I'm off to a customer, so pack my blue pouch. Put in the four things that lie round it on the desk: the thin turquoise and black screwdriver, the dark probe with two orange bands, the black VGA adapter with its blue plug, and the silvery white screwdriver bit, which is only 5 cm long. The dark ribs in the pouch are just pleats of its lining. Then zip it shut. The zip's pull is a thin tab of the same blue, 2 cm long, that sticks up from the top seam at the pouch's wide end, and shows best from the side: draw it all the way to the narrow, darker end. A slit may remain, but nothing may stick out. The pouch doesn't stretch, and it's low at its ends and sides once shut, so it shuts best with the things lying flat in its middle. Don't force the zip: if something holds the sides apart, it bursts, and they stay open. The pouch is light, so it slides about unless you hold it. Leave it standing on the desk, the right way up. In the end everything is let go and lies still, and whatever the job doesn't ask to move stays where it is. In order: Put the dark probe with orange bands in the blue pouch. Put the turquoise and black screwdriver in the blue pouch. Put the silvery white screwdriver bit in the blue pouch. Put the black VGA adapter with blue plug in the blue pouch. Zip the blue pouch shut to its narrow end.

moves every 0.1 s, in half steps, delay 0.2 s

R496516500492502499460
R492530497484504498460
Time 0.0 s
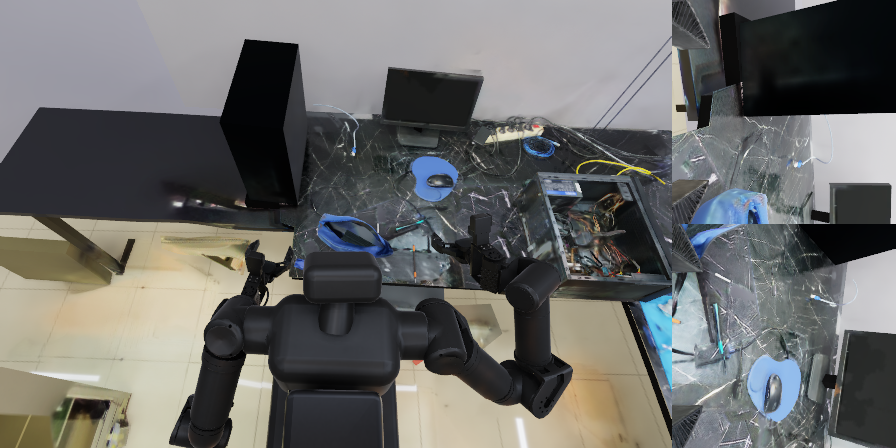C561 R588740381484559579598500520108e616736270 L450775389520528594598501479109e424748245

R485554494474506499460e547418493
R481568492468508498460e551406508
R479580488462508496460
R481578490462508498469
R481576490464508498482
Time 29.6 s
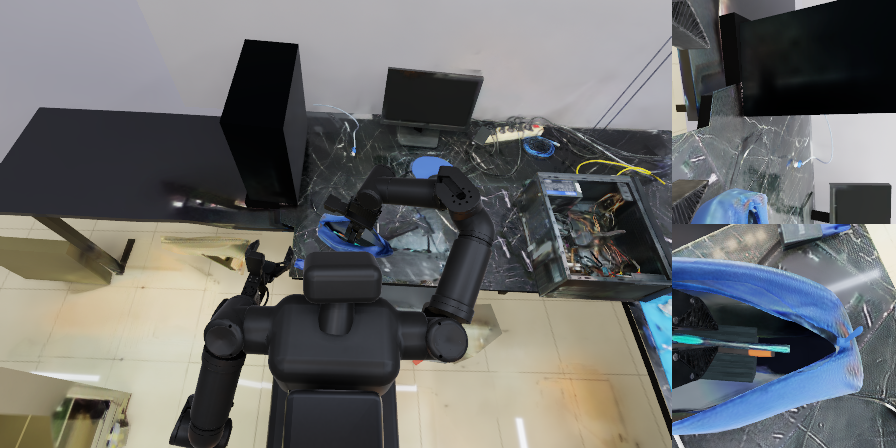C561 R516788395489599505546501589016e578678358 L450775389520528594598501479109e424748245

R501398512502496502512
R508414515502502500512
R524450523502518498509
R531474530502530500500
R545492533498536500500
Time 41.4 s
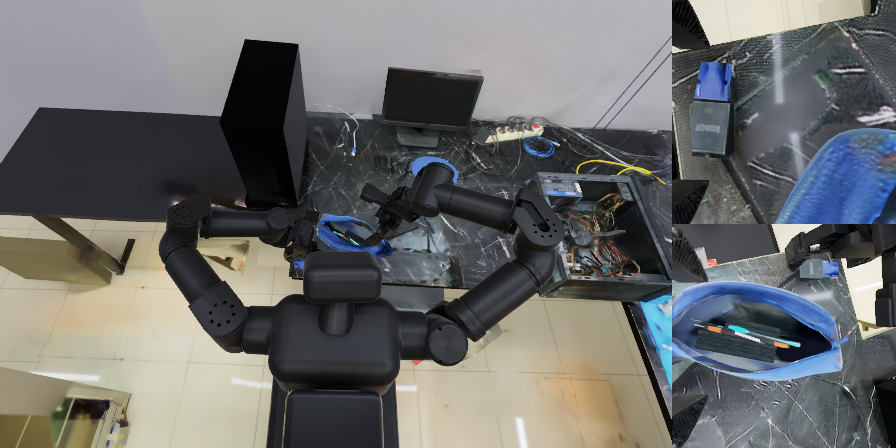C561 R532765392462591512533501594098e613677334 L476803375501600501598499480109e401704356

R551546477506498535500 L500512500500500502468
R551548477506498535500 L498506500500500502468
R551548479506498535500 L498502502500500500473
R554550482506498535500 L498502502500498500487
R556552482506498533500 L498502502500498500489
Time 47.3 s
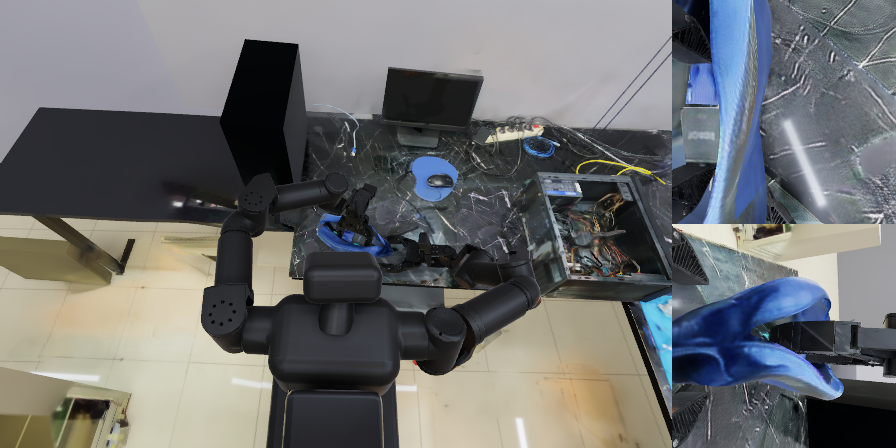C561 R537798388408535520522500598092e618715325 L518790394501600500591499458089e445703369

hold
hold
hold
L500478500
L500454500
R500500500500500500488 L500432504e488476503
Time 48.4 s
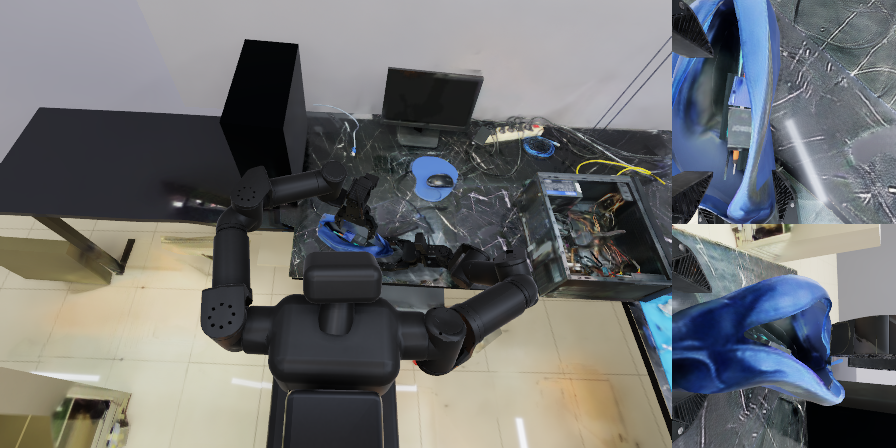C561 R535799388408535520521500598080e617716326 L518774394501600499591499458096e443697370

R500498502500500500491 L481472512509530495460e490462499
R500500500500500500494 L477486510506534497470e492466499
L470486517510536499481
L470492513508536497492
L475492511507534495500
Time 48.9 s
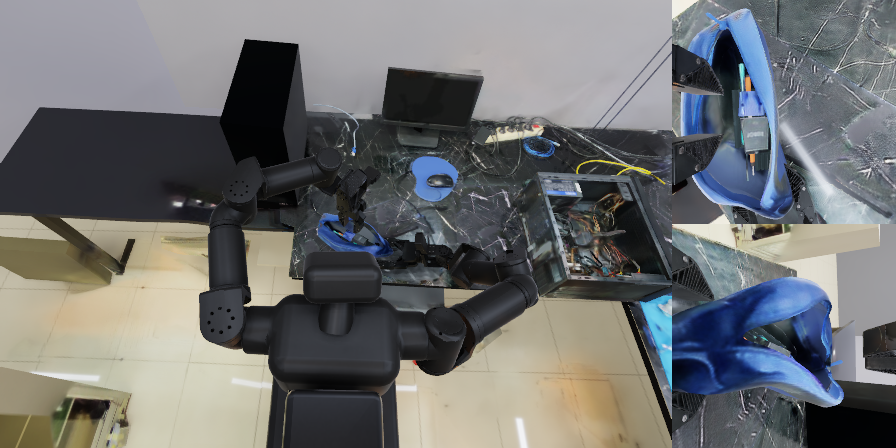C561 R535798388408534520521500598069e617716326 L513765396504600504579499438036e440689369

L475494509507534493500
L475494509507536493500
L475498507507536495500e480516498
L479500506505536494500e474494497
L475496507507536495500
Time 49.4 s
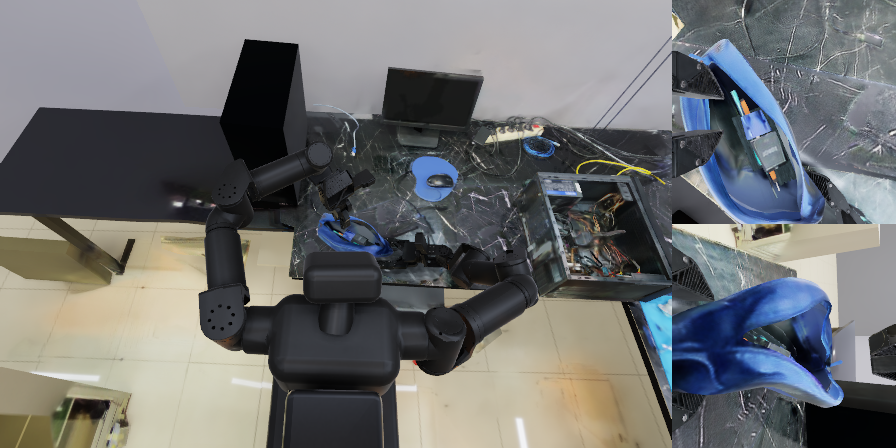C561 R535798388408534520521500598069e617716326 L505764399510599509554502416031e435692369

L475492511511536495500
L473494509511538495500
L473498503509538495500
L473502503509538495500e432458476
L470504503508538497500e437442471
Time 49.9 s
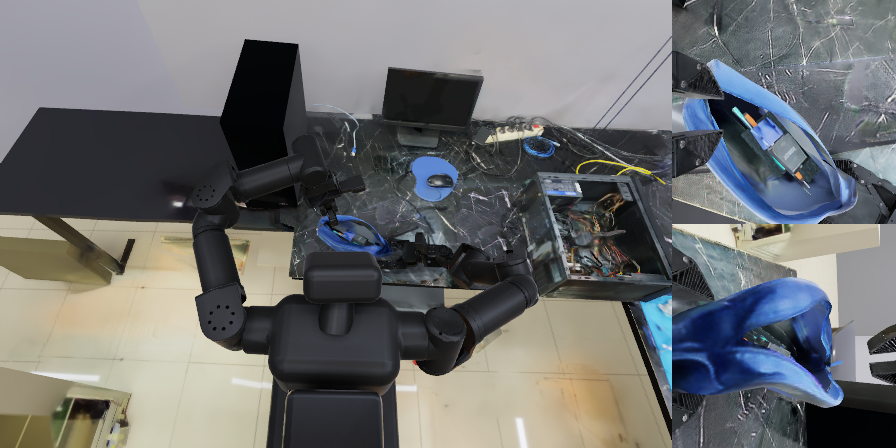C561 R535798388408534520521500598069e617716326 L499764402518598510524506403031e425690367

L461502510510538499500
L461504510508536499500
L463506506508536499500
L467504506508532497500
L478504502504520498500
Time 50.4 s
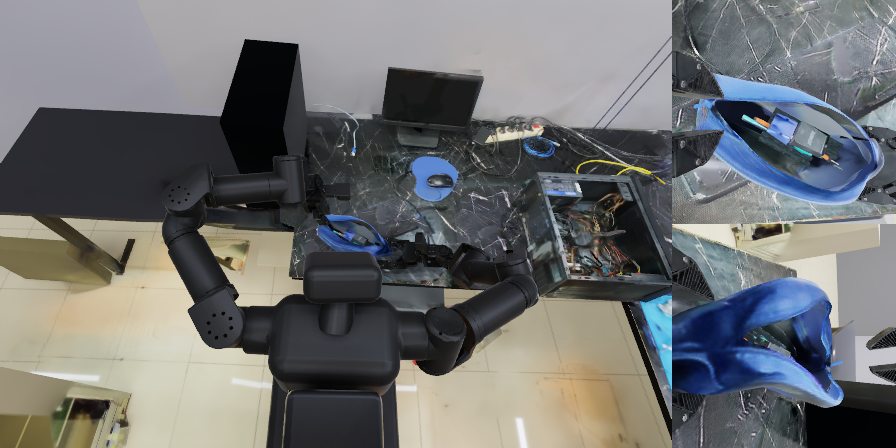C561 R535798388408534520521500598069e617716326 L493765404526596510490513401031e410682360

L481504504502516498500
L485502504504518498500
L481502506504516498500
L488500503502514498500
L492500503502506500500
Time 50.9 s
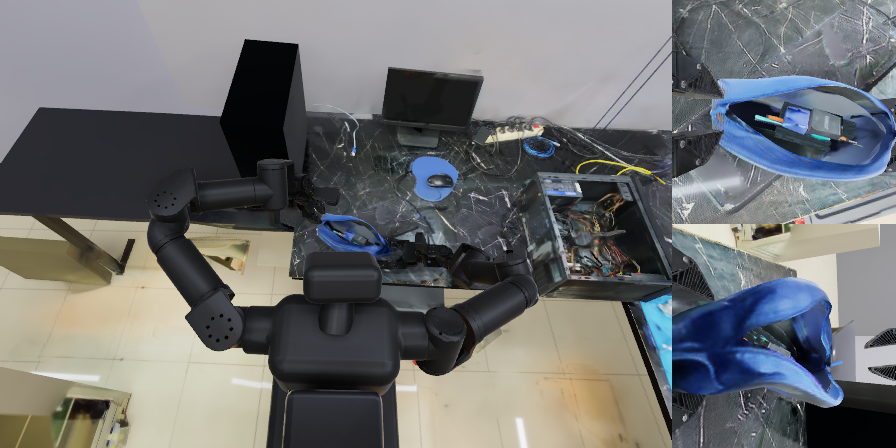C561 R535798388408534520521500598069e617716326 L488766405530595508471518406031e402681356

L491500505502506500500
L491500505502510498500
L487502507502512498500
L487500505502510498500
L492500503
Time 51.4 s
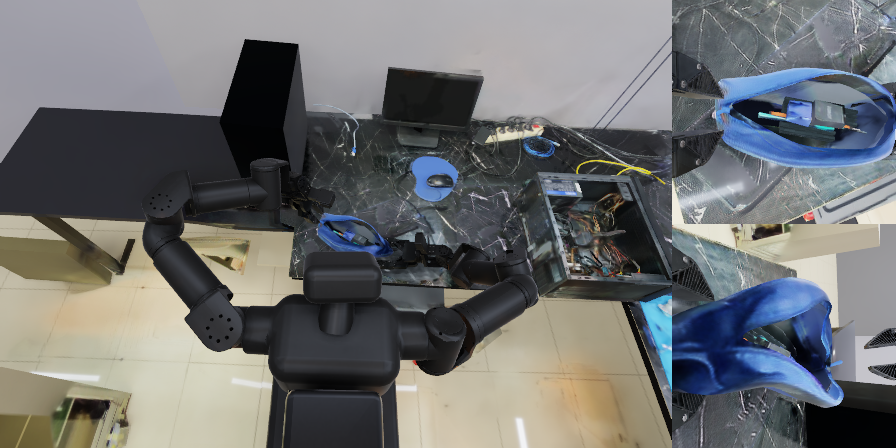C561 R535798388408534520521500598069e617716326 L486766406532595507462519410031e400681354

L496500504
hold
hold
L504516504502498500494
L507534507502498502494
L508542503500500502495
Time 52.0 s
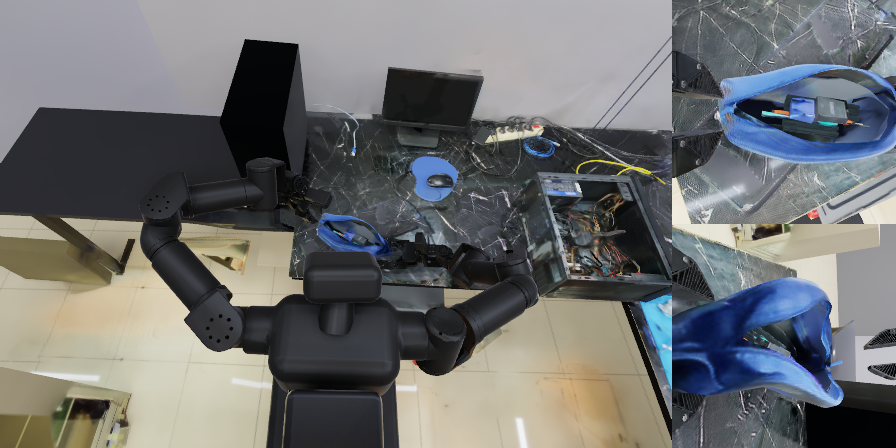C561 R535798388408534520521500598069e617716326 L485766406533594507459521411030e399682353

L508538503
L506532503
L508528501
L508524501
L508524501
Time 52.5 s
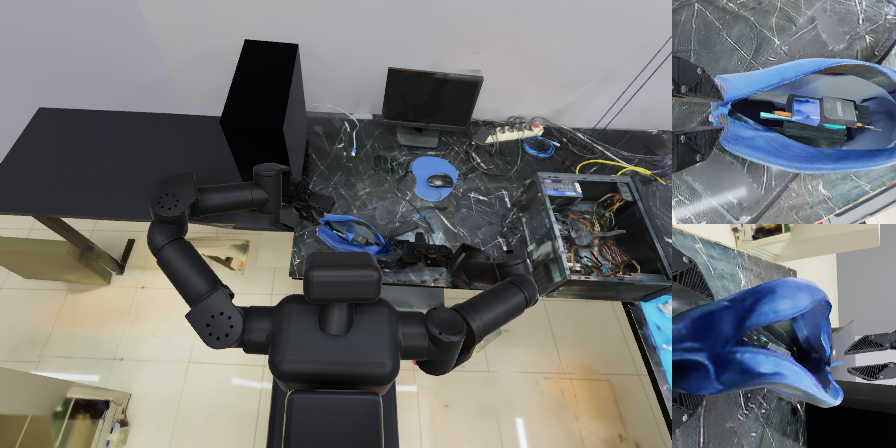C561 R535798388408534520521500598069e617716326 L487774408532594508459521411025e401685356

L504514500500498500476
L502506500500498500476
L502502498500500500485
L502502496500500500495
L502502498500500500495
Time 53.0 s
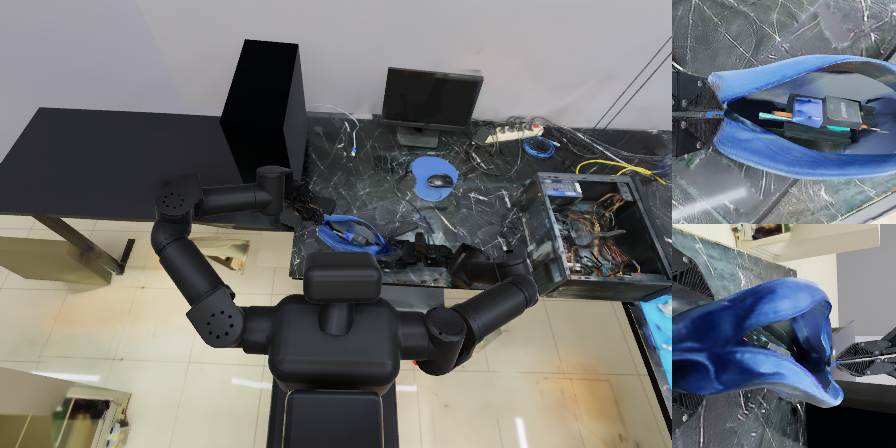C561 R535798388408534520521500598069e617716326 L487778408532595508460521411007e403687357

L502502498500502500495
L516498486498502502495
L525496473496500502495
L536494466494500501495e517506512
L538496468
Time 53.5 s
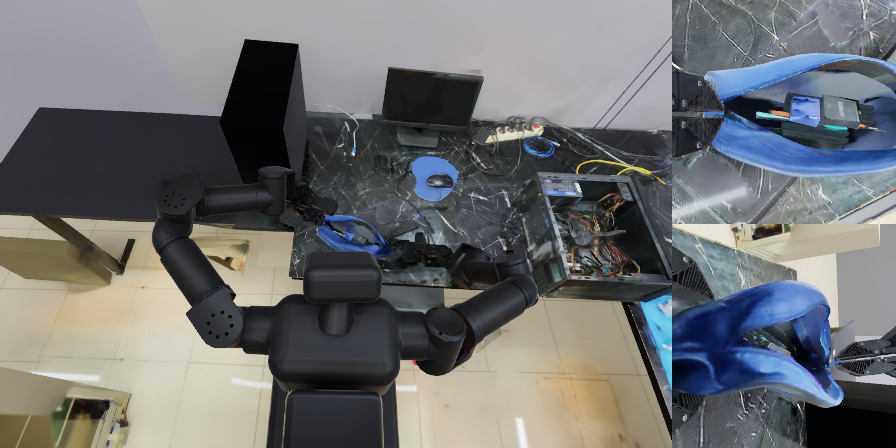C561 R535798388408534520521500598069e617716326 L489778407531595507460520411007e404686358

L540496466494502501495
L540494466494502501495
L540492468496502502495
L541492470496502502495
L543490473496502502495
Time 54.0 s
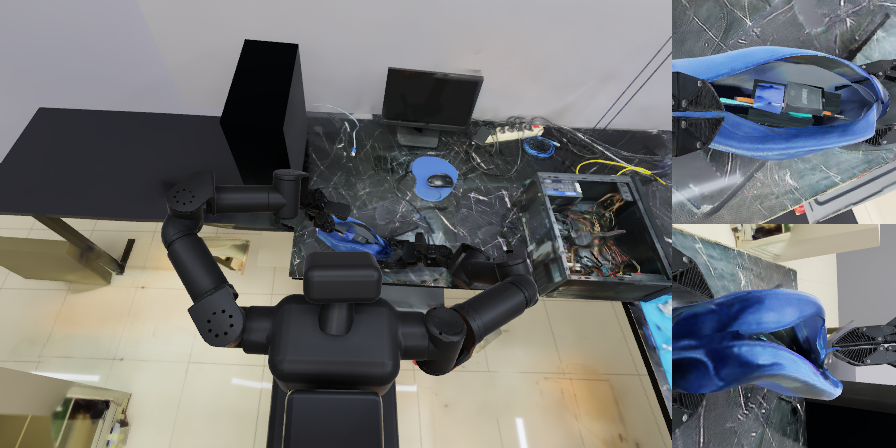C561 R535798388408534520521500598069e617716326 L498777399529596502460515410007e410687361

L543490475496502502495
R500500498 L543490479496500502495
L544488481496500502495
R498500498500500500504 L546488483496500502495
R498500496 L546488483494500501495
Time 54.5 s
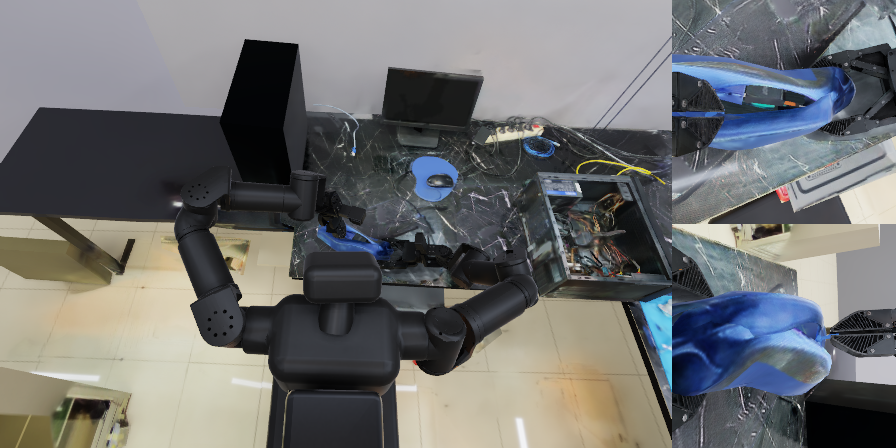C561 R535798389408535520521500598069e617716326 L508774392527596498459510409006e419686365

R498500496 L546488483494502501495
L546488487494502501495e543510511
R500498498 L547488489e545514511
R498498498 L549490489494500501495
L549496491494500501495
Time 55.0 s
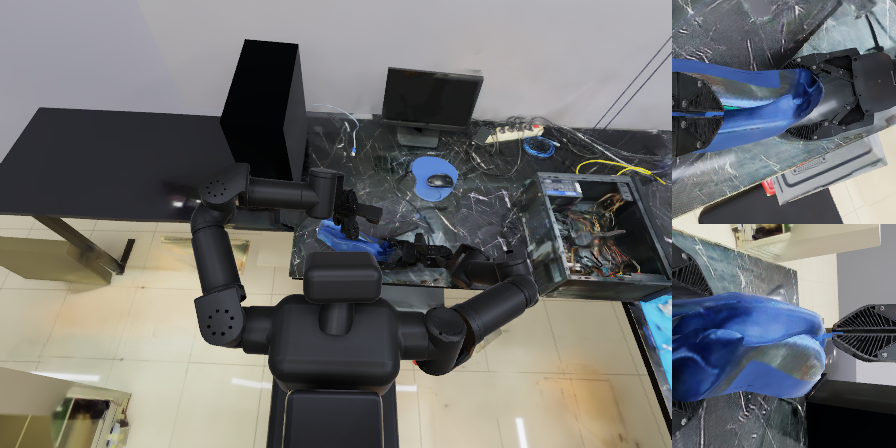C561 R535799388408535520521500598073e617716326 L519772389525597494459505409006e430686368

R498498500 L549498493494500501495
L547506495
L547510497496500502495
L538512498
L532514500e528526501
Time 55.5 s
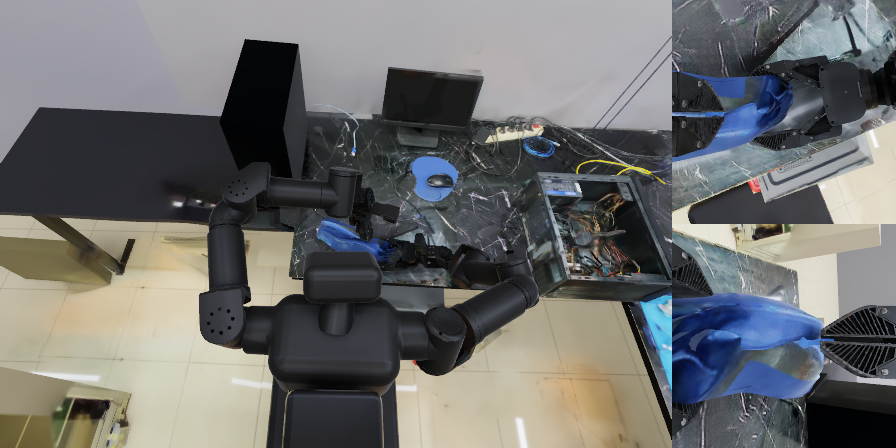C561 R535799388408535520521500598073e617716326 L530772388523597490459500409006e442688369

L530516499e522528500
L530520497
L528518499
L528522497
L518514498
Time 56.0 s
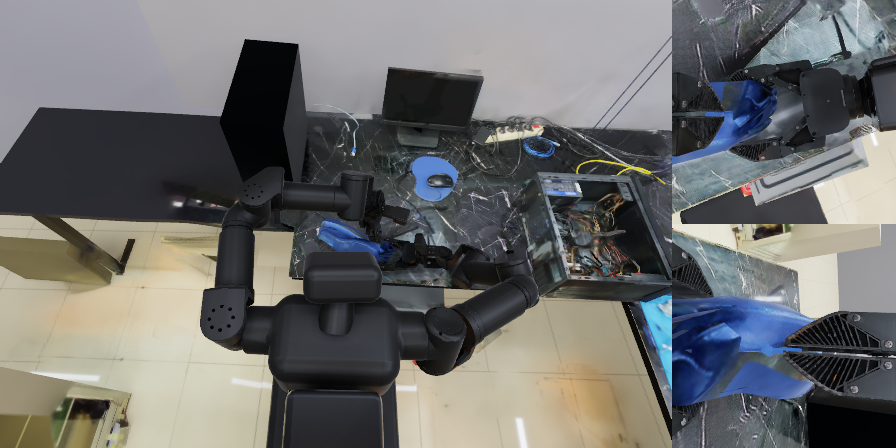C561 R535799388409535520522500598073e617716326 L538776388522597489460499409006e450693369

L516512498
L518514498
L518514498e512524497
L512510499e504522498
L510506499
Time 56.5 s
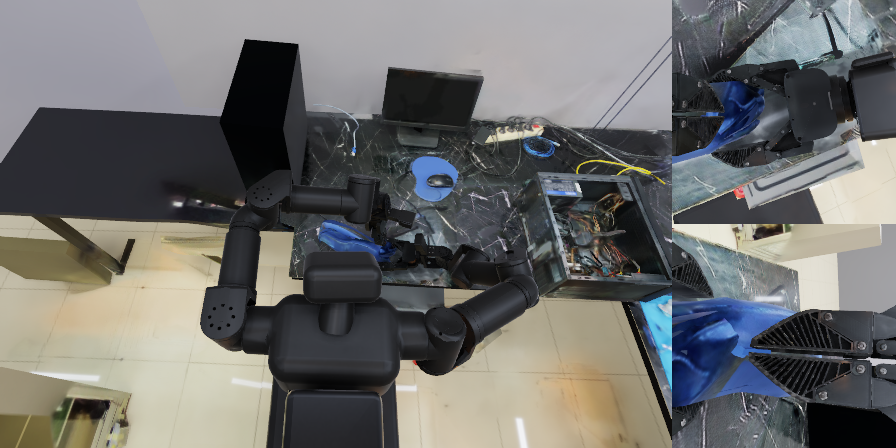C561 R535799388409535520522500598074e617716326 L542780387523597489459499409005e454696369

L510500499
L512500499
L514500498
L517498496
L517498494e500536496
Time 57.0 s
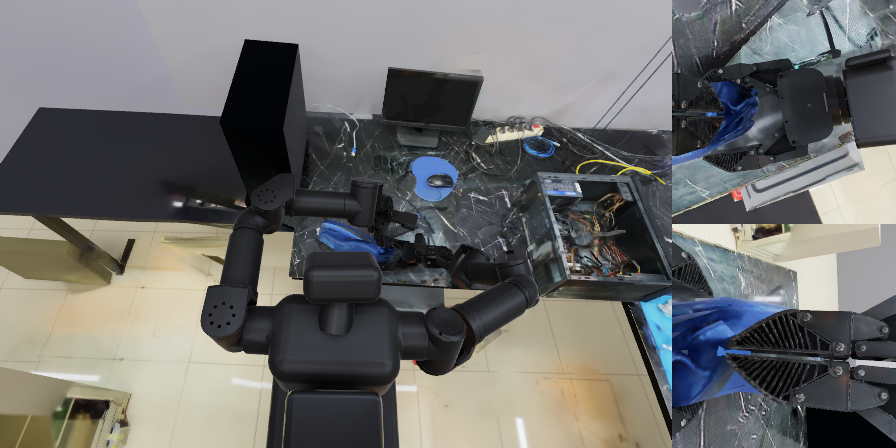C561 R535798388408535520522500598074e617716326 L544782386522597489460499409005e456699368

L515496494e500518498
L513496495
L509496495
L509496495e500488502
L509496495e502480502
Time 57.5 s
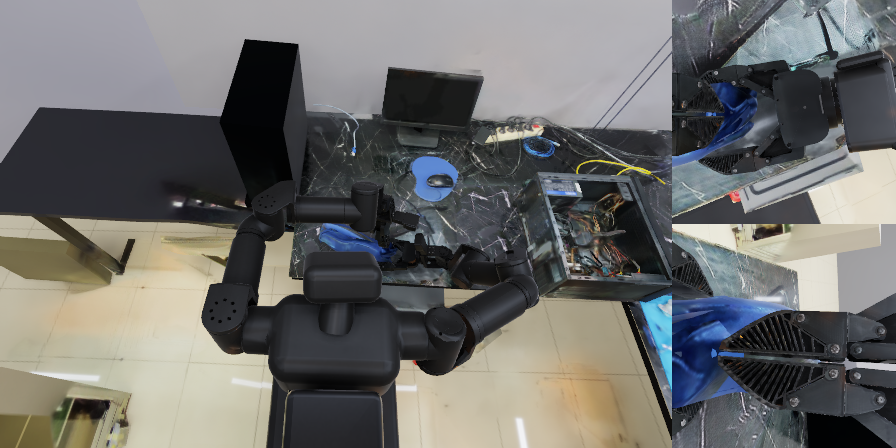C561 R535799388408535520521500598074e617716326 L545782386523597490460499408005e456706368

L508494497e502478504
L506496497e502478504
L504496498
L504496500
L504498498e500486502
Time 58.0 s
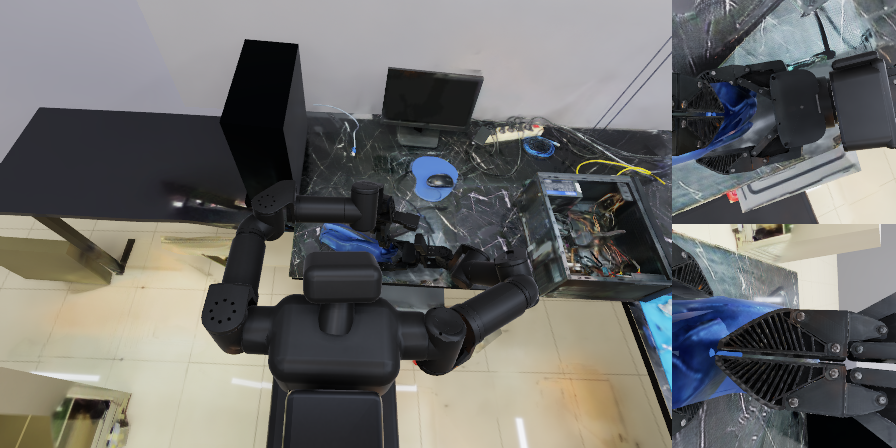C561 R535799387408535520521500598074e617716326 L546782386523597489460499409005e456706368

L504498498e500480502
L504498498e500480504
Le500482502
hold
hold
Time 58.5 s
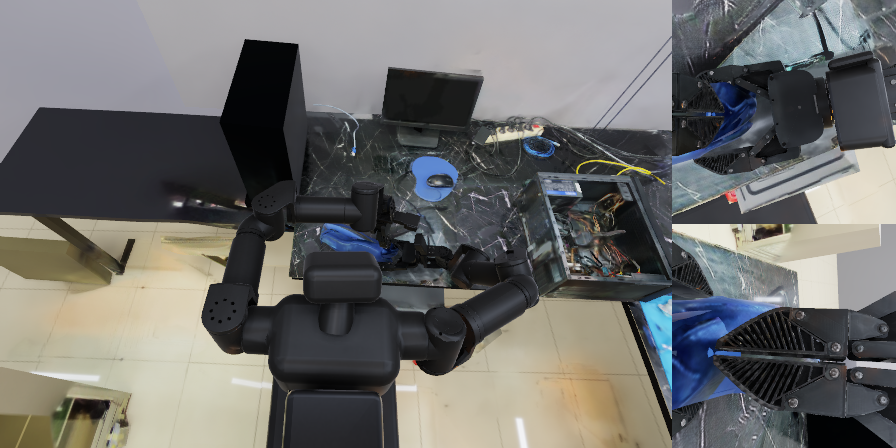C561 R535799387408535520521500598074e617716326 L546782386524597489460500408005e456706368

Le500488502
Le500484502
Le500484502
R500502498500500500528 L498500502500502500522
R500500498500500500528 L496502504500502500522
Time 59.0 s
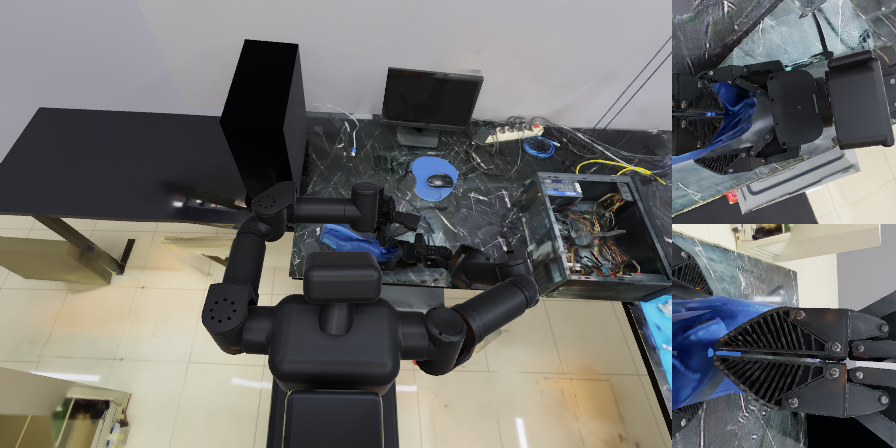C561 R535799388408535520521500598074e617716326 L546781386524597489459500409005e456706368

R502502500500500500521 L493504507500500502517
R504504500500500500509 L491504507500498502507
R523498496 L487484509502498502506
R539490490 L483464508502498502505
R553480492 L476444513500498502540
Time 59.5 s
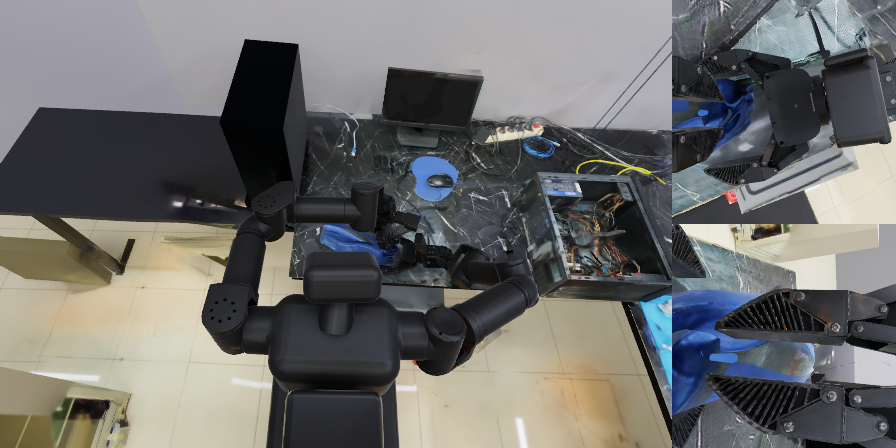C561 R535798387408534520521500598102e618716326 L546781386524596489458500409026e456706368

R555472492 L470436519500498502540
R535480496 L476458519502498500540
R531474495 L476466515502498500533
R535462490 L468462515500498502522
R547454493 L463450522502498500512
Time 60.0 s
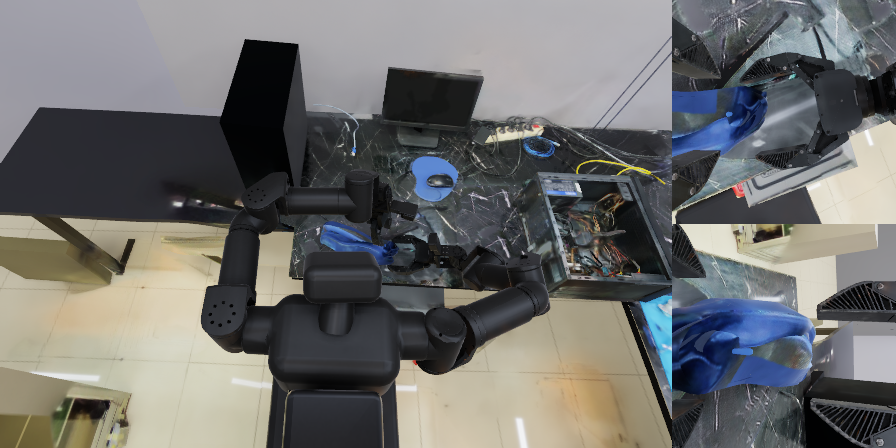C561 R545793385408534520521500598102e622712320 L542769388524596489458500409073e452699369

R543452495 L463450522
R524470499 L470462515
R510490501 L481476512
L485486508
L487488507
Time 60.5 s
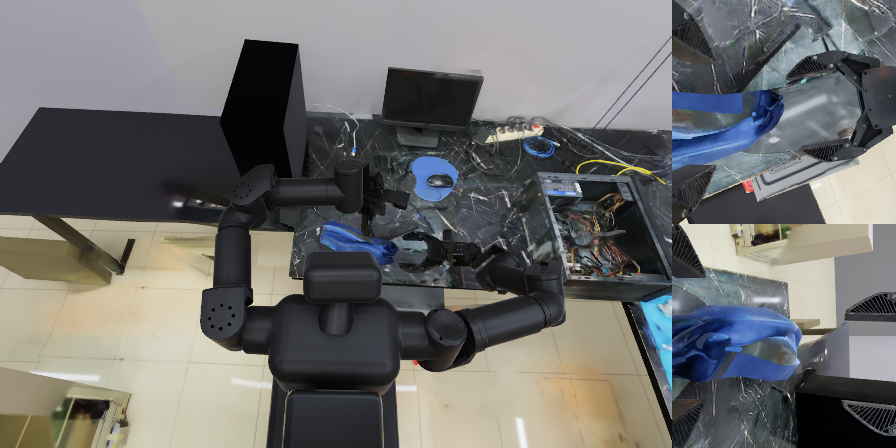C561 R553784384408534520521500598102e626706313 L535759391524596489459500409090e445693370

L489490507
L489492507
L487492507
L487490507
L491492505
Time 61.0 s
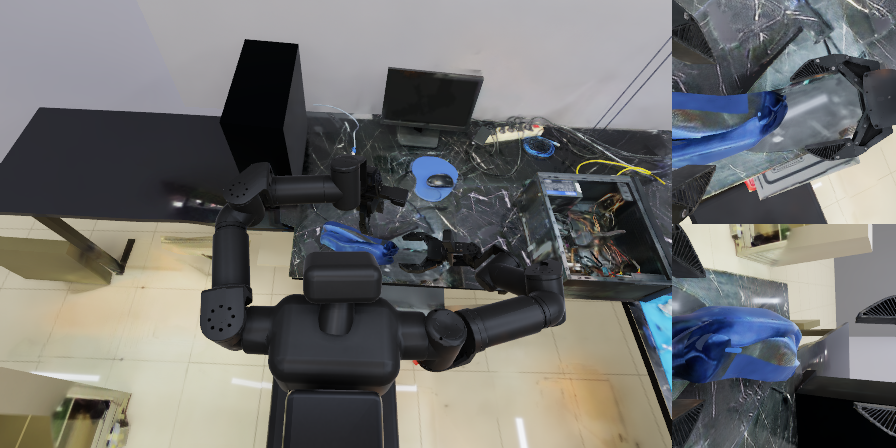C561 R553784383408534520521500598102e626706313 L533756392524596489459500409090e444691370

L493496505
L494500503
L494500503
L494500503
L494502503
L496502504
hold
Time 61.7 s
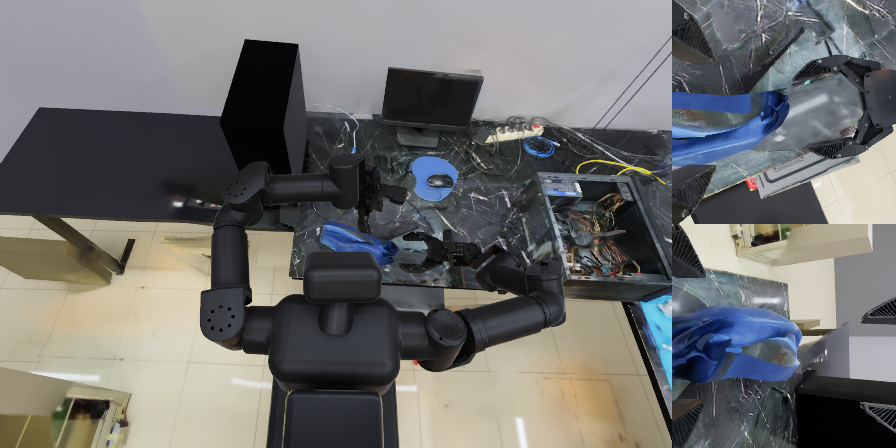C561 R553784383408534520521500598102e626706313 L532755392524596489459500409090e443690370

hold
hold
hold
hold
hold
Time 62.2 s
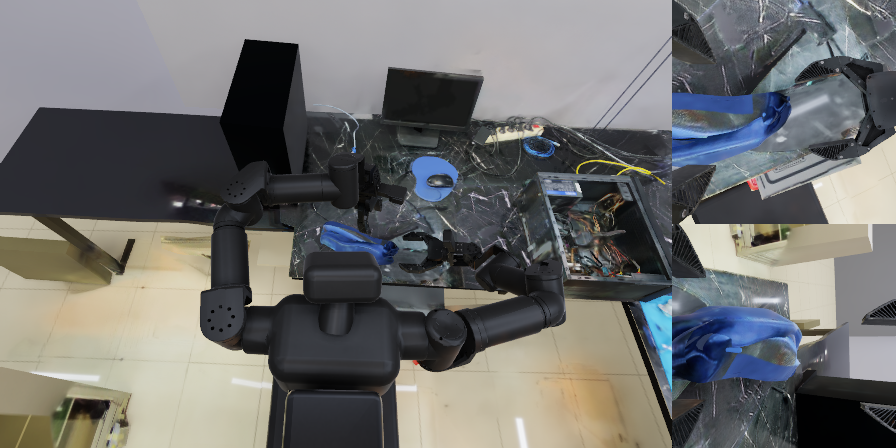C561 R553784383408534520521500598102e626706313 L532755392524597490459500409090e443690370

hold
hold
hold
hold
hold
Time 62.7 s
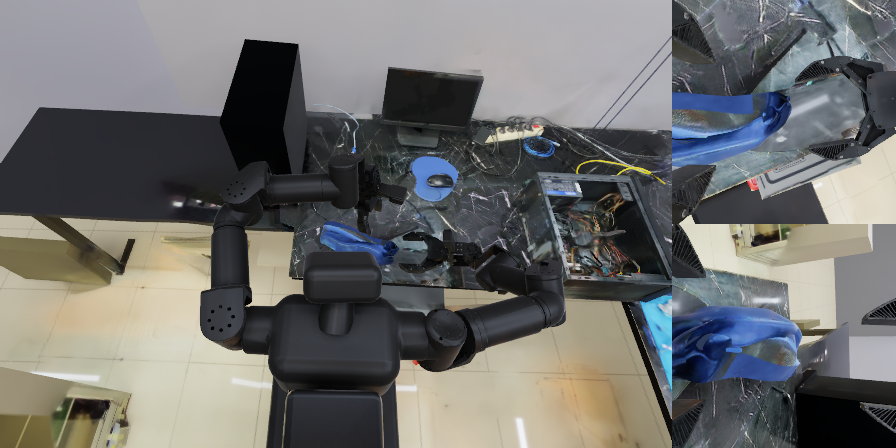C561 R553784383408534520521500598102e626706313 L532755392524597490459500409090e443690370

hold
hold
hold
hold
hold
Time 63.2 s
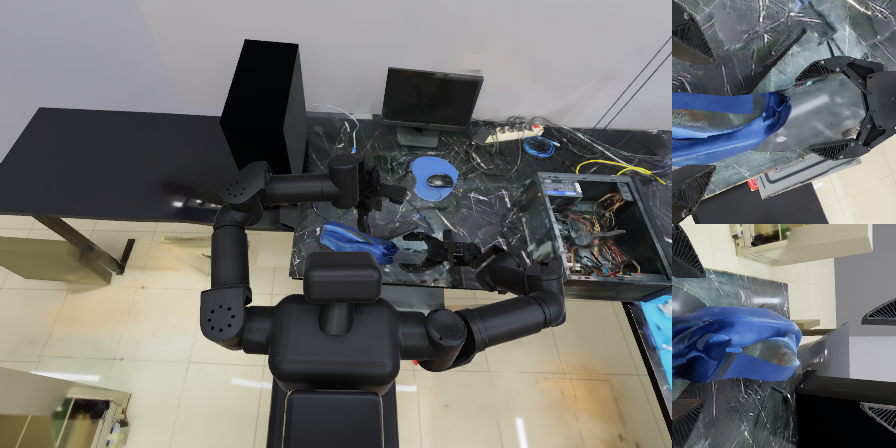C561 R553784383408534520521500598102e626706313 L532755392524597490459500409090e443690370

done
